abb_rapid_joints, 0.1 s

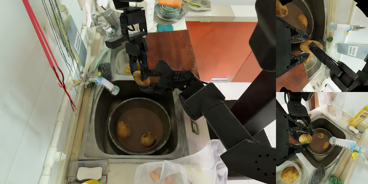R joints -88 -23 94 -70 -108 68 3, 458 2 313, -13 43 -89, 65 -64 -40, 48. L joints -38 46 -80 -118 80 2 45, 437 0 280, 71 -44 -55, -31 -90 31, 60. Camera 461 522 957, 0 -56 -83, -100 -1 0
T_ROB_R: MoveAbsJ [-88.0,-23.0,94.2,-70.0,-108.3,67.8,3.5], vmax, fine, tool0;
T_ROB_R: g_MoveTo 47.8;
T_ROB_L: MoveAbsJ [-38.4,45.8,-79.8,-118.5,80.1,2.1,45.0], vmax, fine, tool0;
T_ROB_L: g_MoveTo 59.7;

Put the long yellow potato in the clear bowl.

T_ROB_R: MoveAbsJ [-87.8,-23.1,94.3,-70.2,-108.3,67.8,3.6], vmax, fine, tool0;
T_ROB_R: g_MoveTo 3.6;
T_ROB_L: MoveAbsJ [-38.7,45.8,-79.7,-118.5,80.3,2.0,45.0], vmax, fine, tool0;
T_ROB_L: g_MoveTo 86.3;
